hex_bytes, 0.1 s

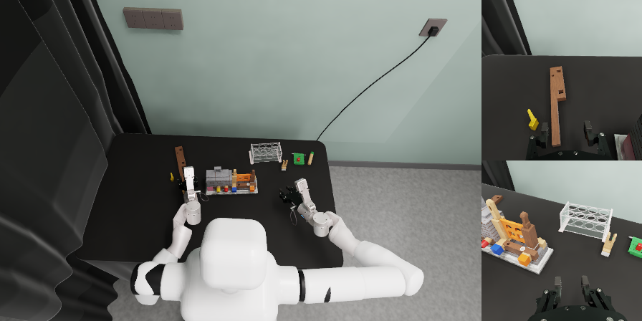R 235 1168 580, -42 42 80, 88 0 47, 29. L -226 1208 656, -24 42 87, 97 10 21, 52. Camera 1309, 2 85 53, 100 -3 0

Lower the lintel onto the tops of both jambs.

8008008008008008009448168108AF7D48037863E3
